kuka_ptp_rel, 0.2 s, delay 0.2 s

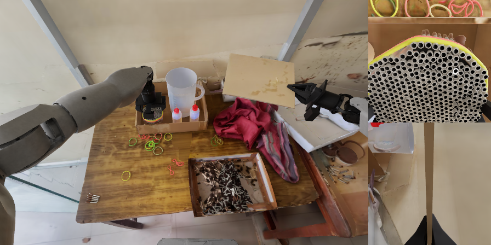R joints -49 -69 75 84 34 39 -33, 634 -313 301, 50 87 0, 0 0 100, 4. L joints 64 36 -85 -65 -40 -51 60, 688 224 95, 0 1 -100, -9 100 1, 87. Torso joints -217. Base. Head 0 57. Camera 161 60 783, 55 2 -83, 1 -100 -2

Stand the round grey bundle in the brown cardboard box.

R: GRIP(0.0)
L: PTP_REL {A1 0.93, A2 -0.46, A3 -3.09, A4 1.00, A5 -0.01, A6 0.56, A7 -2.45}
L: GRIP(60.0)
